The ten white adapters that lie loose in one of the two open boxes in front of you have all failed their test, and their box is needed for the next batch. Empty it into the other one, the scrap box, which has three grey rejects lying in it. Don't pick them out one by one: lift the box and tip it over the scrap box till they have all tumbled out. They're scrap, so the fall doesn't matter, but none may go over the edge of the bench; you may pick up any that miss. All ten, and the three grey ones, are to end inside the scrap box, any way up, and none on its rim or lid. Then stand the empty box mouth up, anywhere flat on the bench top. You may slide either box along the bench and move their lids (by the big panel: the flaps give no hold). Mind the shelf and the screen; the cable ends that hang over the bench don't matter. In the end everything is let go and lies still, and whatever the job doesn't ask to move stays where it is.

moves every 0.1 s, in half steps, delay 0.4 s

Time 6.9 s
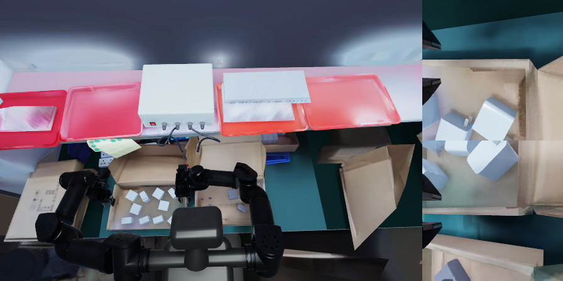C566 R468826303502593463600500505027e543749303 L363825298500597476600499499035e367732256

R503544486 L501544492
R503544482 L501546488
R501526488 L501528490e501496510
R501522488 L503524490e501494510
R499524488 L492524493
R501528486 L499526492
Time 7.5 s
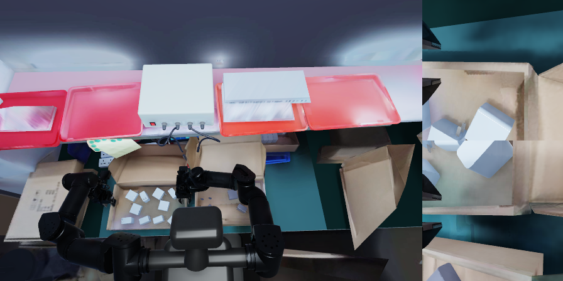C566 R468833302502593463600500504027e542751301 L362832298500597477600500500035e368734257

R501516492 L504516496
R501512492 L502514494
R500514494 L500514496
R501516492 L502516494
R501514492 L502514494e501496510
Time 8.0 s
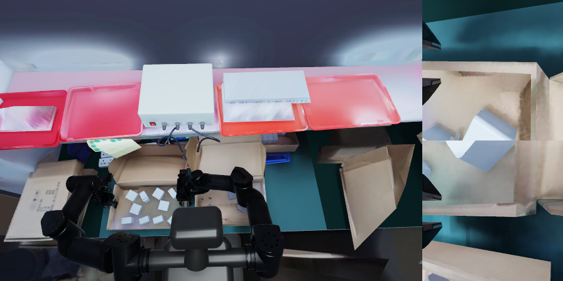C566 R468838300502593463600500504027e540753300 L362838296500597476600500500035e368735258

R501512492 L502514494e501494510
R500512494 L494512496
R500512494 L498510498
R500506496 L502506498
R500502496
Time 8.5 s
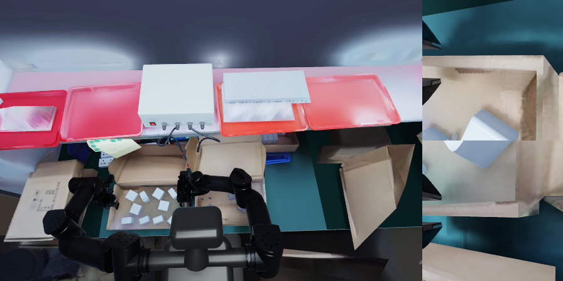C566 R468841299502593463600500504027e539754299 L363841295501597476600499500035e369735258

hold
hold
R500502498500498500473 L502502500498500500465
R500502498500498500473 L500500500498500500465
R500500500500500500485 L500500502500500500478
R502500498500500500491 L496500502500500502490
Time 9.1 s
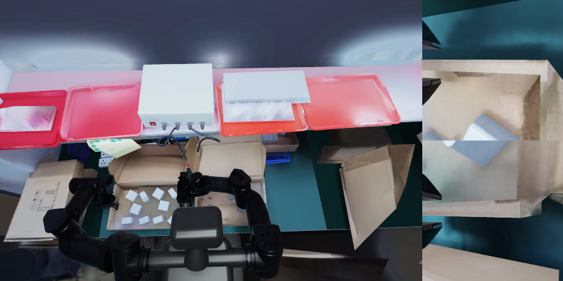C566 R468842298502593463600500504027e539755298 L362842295500597476600500500035e369735259

R502500498500500500491 L496498500500500502491
R502500498500498500491 L496498500500500502491
R498484500502498498492 L492482501504500500490
R494466502504498498492 L488466503506500500490
R484438503508498501491 L479438506510500503491
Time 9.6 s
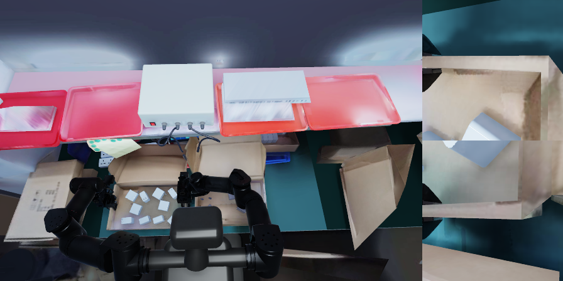C566 R467842298501593463600500504010e539754298 L363843294501597475600499500011e369735258

R480420504512500501491 L475420508514500503491
R484446503508500503490 L479446506510500503491
R494480504 L490482505
R502496502 L498498504
R500496500 L496498504
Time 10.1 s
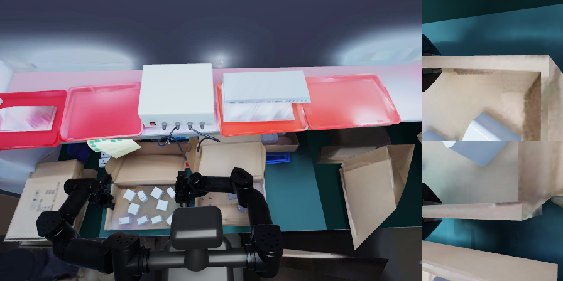C566 R465833298503595468600499504011e542753300 L360832294501598481600499500010e366730255

R500496500 L494496504
R498496500 L494496504
R498496500 L496498504
L496498502
L496498502
L496498502
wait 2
R506480498506500500491 L502480500506500500490
R510460499510500501491 L508460501510500501490
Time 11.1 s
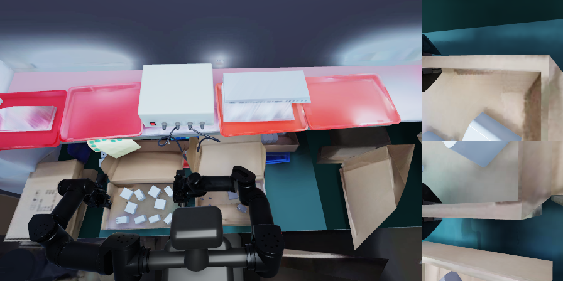C566 R465830299502595469600500504010e545751302 L360830295500598482600500500011e363722250

R520436498516498501491 L518436497516500499490
R530422498522498500491 L528422496522500500490
R545438491522498502491e558454527 L543436487520502502490
R557462486520498502491e560452525 L556462482518502501490
R571480486516498497491 L568482479512502497490
R571486486512498499491 L568488477508500499490
R573492486510498499491 L570492477508500499490
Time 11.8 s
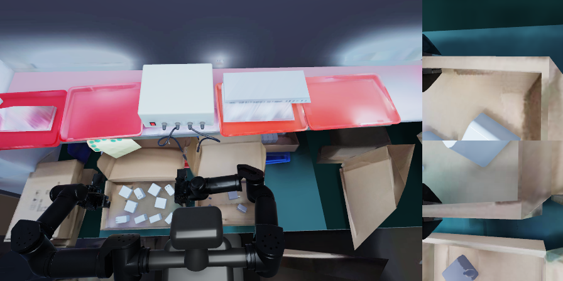C566 R470815298500599484600501503010e555747304 L365815295499600498600501500011e361709242

R571494486508500499491e558458505 L570492477506500498490
R571494486506500498491e554450506 L570494477504500498490
R575492494508498497491 L572494484506500496490
R573492494508500499491 L571494486506500498490
R573494490508500499491 L571494486504500498490
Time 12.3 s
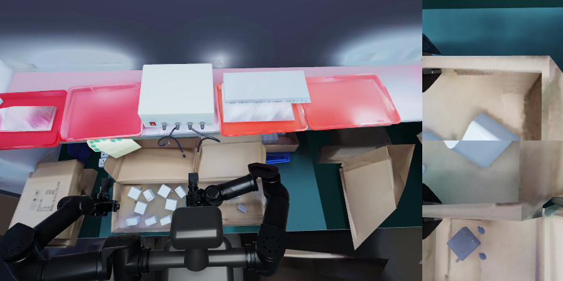C566 R487811294500600494600500504010e571740305 L382811291498600509600502500011e361698236

R575496492508500499491e560458483 L571494488504500498490e499502510
R575498496506500498491e560454481 L571496488504500498490e499508514
R576496500506500498491 L573498490504500498490
R576498498 L573498490504500498490
R575498496504502498491 L573498490
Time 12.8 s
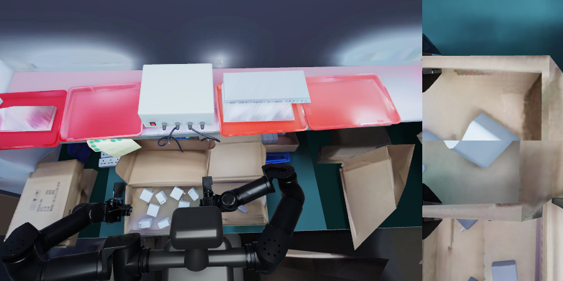C566 R504809291500600501600500504010e586731301 L399809289498599515600502500011e361698235

R575498496506502498491 L573500492502500498490
R576498498506502498491 L573498494504502496490
R576496498508502499491 L573498492506502496490
R564494499512502499491 L561494491510500499490
R554492498512502499491 L551494490512500499490
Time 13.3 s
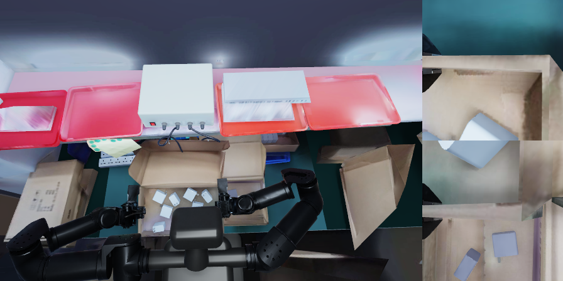C566 R522808290499600506600500505010e602723292 L417807288498598520600502500011e361705239

R551486494522502498491 L547488488520500500490
R551480492534502499491 L549482486530500498490
R548484502530502500491 L547484494528500498490
R545488518526504500491 L541490509524500498490
R534490547524504500491 L531494539520498500490
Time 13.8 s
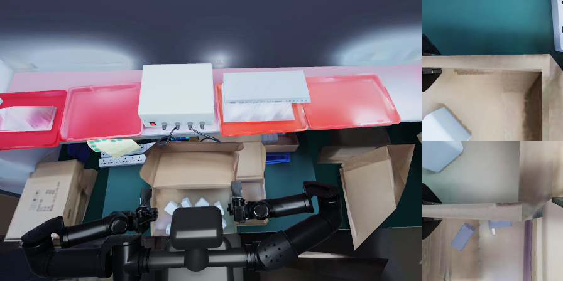C566 R536804292499598522600500505010e615718275 L431804289498593536600502500011e361716242

R526496556516502499491 L522498550514498499490
R522494572518500499491 L519494566516500499490
R524490576522502500492 L521492570518500499490
R526492574522502500491 L523492568518500499490
R528492572522502500491 L525494566518500499490
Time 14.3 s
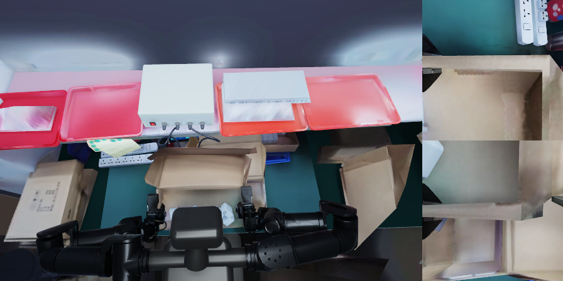C566 R545801298499590543600499504010e622716259 L440801295498583556600502501011e363727243

R528490574522502500491 L527494566518500499490e525556512
R530492573520500500491 L527494564518500499490e527556510
R530492573520500500491 L529494562518500499490
R533492571520502500491 L531494563518500499490
R537492567520502500491 L535494563518500499490
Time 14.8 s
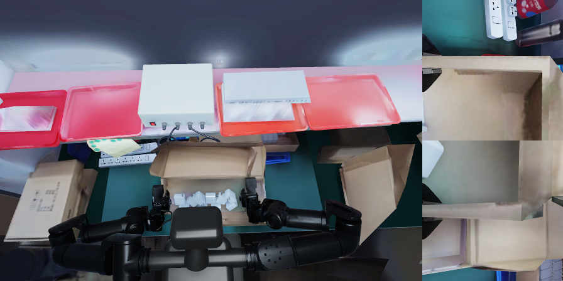C566 R550799315498581558600499504010e623715258 L445799313498572569600503501011e368738248

R541492565520500500492 L539494561516500499490
R547494562518500499492 L546494556516500499490
R549492560518500499492 L548496550514500499490
R556492553518500499492 L555496540514500499490e555556512
R563492545520500500492 L561494535516500499490e562560507
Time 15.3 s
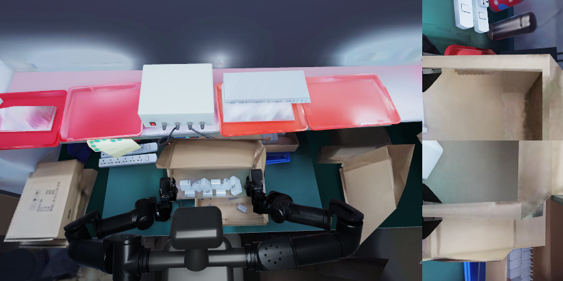C566 R557798332498571570600499504010e623714256 L452797329497560580600503501011e377751252

R570492534520500500492 L567496521516498497490
R572494524518500499492 L571498514514498497490
R570494507522500500492 L568498497518500497490
R566492497528500500492 L565494487524500500490
R548496478532502501492 L547498470528500500490e544538455
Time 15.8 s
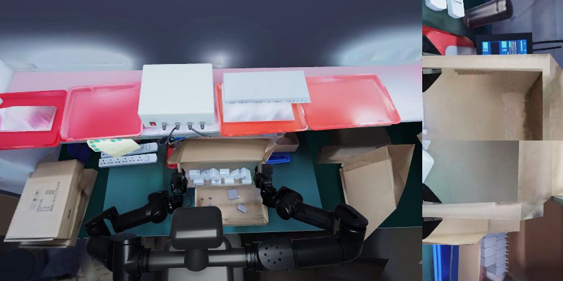C566 R571796344497559581600499505010e624714252 L466795340496546589600504503011e389763256

R531496462536502499492 L529500458532502501490e529532440
R518502455534500499492 L516506451532502499490
R515504457534500501492 L514506451532502501490
R511508457534500501492 L512508453532502501490
R509510461532500501492e479560536 L509508459528500500490e524516454
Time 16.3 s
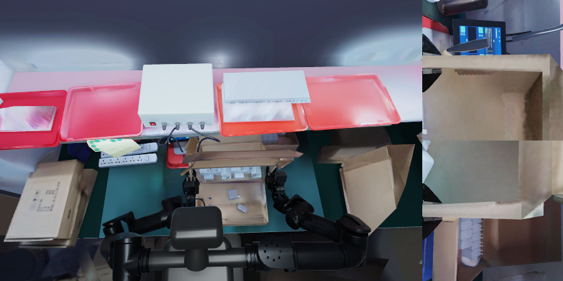C566 R582792342496534594600499505010e624716249 L477792337494520598600504505011e401772253

R508514475518500499492e487544511 L506510472516500499490e521514458
R510514475514502501492 L506510476512500499490
R508504479518502501492 L506502478516500499490
R507504483516500501492 L505502482514500499490
R507504487514500499492 L505504484510500499490e520510472
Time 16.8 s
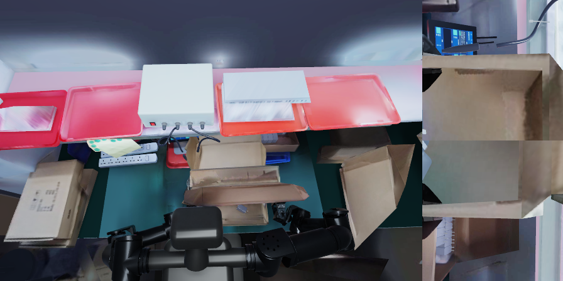C566 R583792332495506600600499505010e620726259 L478792327495491599600504506011e404776243

R507504489510500499492 L505504486508500499490e523510468
R505504488510500499492e495524482 L501506486506498496491
R507502487512502501492e496526476 L505504488508500497491
R509508483510502501492 L507506489508500499491
R509508489 L505508490e520506477
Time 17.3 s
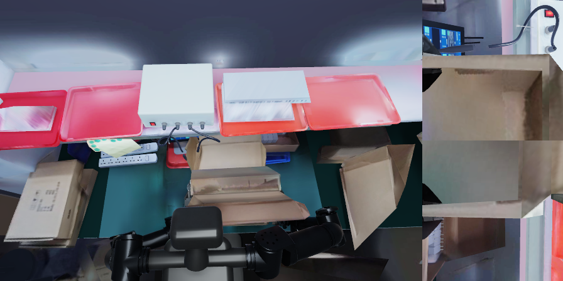C566 R583792328495492600600499505010e617734260 L479792323495477597600504506011e408777239

R506504496 L504504496e514504477
R506502498 L502504498
R506500498e501504490
R506500498e501504490
R506502498 L504502500
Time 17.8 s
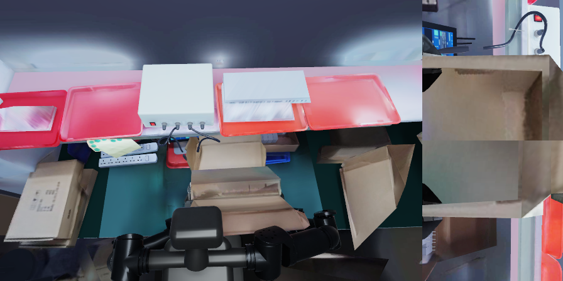C566 R584792326495485599600499505010e616738258 L479792321495470595600504506011e410778236

R504500500
hold
hold
hold
hold
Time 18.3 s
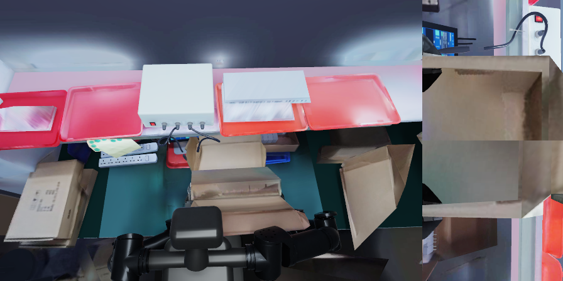C566 R584792326496485599600499504010e616738257 L479792321495471596600503506011e411779235

hold
R501498508492500499492 L499498508492500499490
R501496518484500499492 L499496516484500499490
R498488528474500498492 L496488528476500498490
R497484536466500497492 L495484538466500499490
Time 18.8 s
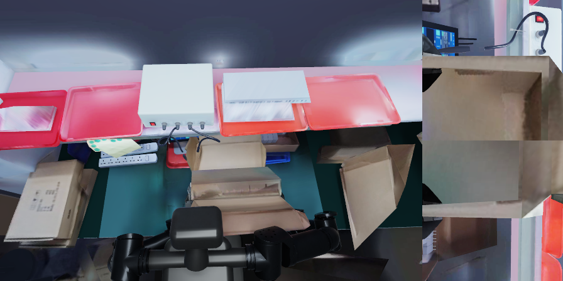C566 R584792326496485599600499504010e617736256 L479792321495471596600503506011e411779235

R498478548464500499492 L496476548466500497490e493496489
R497476558466500499491 L495474558468500497490e504502498
R489478557468502499492 L487480557468500497491
R483482557468502499491 L481482557468500497491
R464486547468500499491 L462486549468500497491
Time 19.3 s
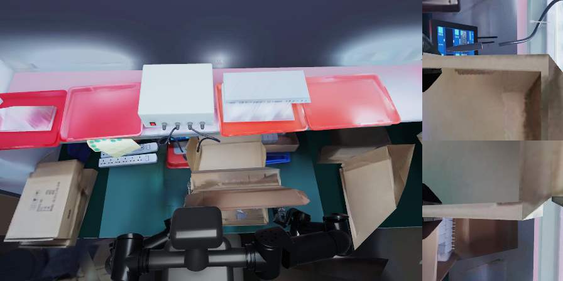C566 R584792334495513599600498505010e622725253 L479792329495499600600504505011e408778234

R447484540470500500491 L446486544470498498491
R435486513476500500491 L434486517478500498491
R431486489482498499491 L430484497484500499491
R434498469480498498491 L434494477482500501491e464482469
R437500465478500500491 L436496471480500500491e470484468
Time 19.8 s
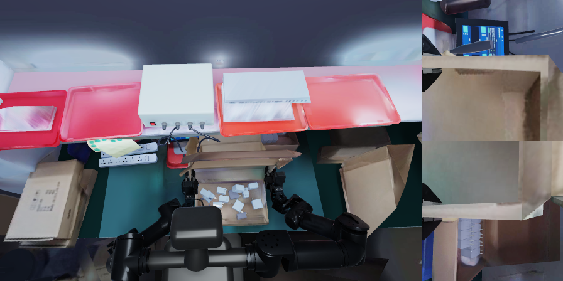C566 R578793345498547588600499503010e624714248 L473793340496535594600503503010e407777236

R441502457478500500491 L441498463480500500491
R445500456480498498491 L445498460482498501491
R454504450480498498491 L452500452480498500491
R456504446480498500491 L454500448480500500491
R460502443480498500491 L458500447484500501491
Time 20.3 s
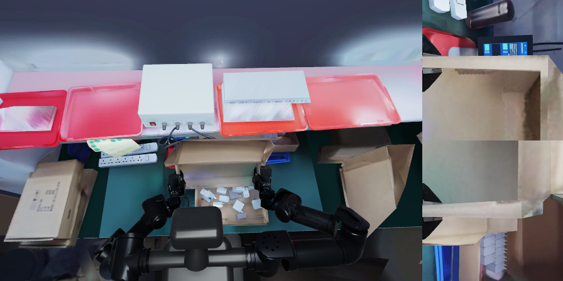C566 R563793337499564577600499502010e624714252 L458794333498554584600502501010e398772232

R465502439482498499491 L462500445484498503491
R471502438484498499491 L469502439484498503491e481476460
R473504436484498499491 L471502440484500501491e481472456
R473508432482498499491 L471506436482500501491
R473508434482498501491 L469508437484498501491
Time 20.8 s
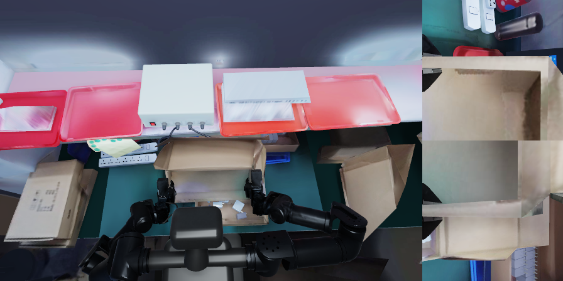C566 R553795322499578562600499503010e623715254 L448795318498569572600502501010e390765224

R475510434482498501491 L473510438484498501491
R479514430482498499491 L475512436484500503491
R479516430482498499491 L475512436484500503491
R482516428482498499491 L477514434484500501491
R472524444476498500491e491536517 L470522449476498500491
